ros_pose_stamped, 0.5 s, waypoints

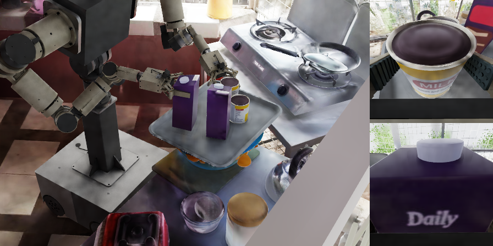R 614 -124 342, 96 26 -6, 26 -96 0, 67. L 656 96 219, 82 -40 -41, -43 -90 1, 74. Base. Camera 1343 -1302 1326, -42 65 -63, 84 54 0
right_pose: {position: {x: 0.6140, y: -0.1243, z: 0.3418}, orientation: {x: -0.722, y: -0.099, z: -0.678, w: 0.090}}
right_gripper: {position: 0.0670}
left_pose: {position: {x: 0.6557, y: 0.0961, z: 0.2187}, orientation: {x: 0.820, y: -0.183, z: 0.527, w: 0.125}}
left_gripper: {position: 0.0740}
base: {forward: 0.0000, left: 0.0000, turn_left: 0.000}

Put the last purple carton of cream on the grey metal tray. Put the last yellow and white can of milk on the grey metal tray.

right_pose: {position: {x: 0.6158, y: -0.0968, z: 0.3357}, orientation: {x: -0.720, y: -0.107, z: -0.679, w: 0.094}}
right_gripper: {position: 0.0267}
left_pose: {position: {x: 0.6463, y: 0.0716, z: 0.2123}, orientation: {x: 0.819, y: -0.193, z: 0.525, w: 0.131}}
left_gripper: {position: 0.0335}
